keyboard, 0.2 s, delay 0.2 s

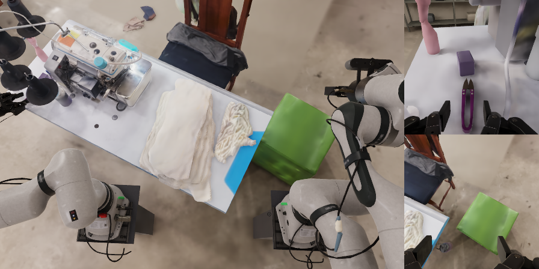R 474 891 485, 1 88 48, 100 2 -5, 89. L -840 1264 656, 56 47 68, 78 -1 -63, 51. Camera 1289, 0 94 35, 100 0 0

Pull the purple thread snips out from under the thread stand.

L> f4 w1 x1
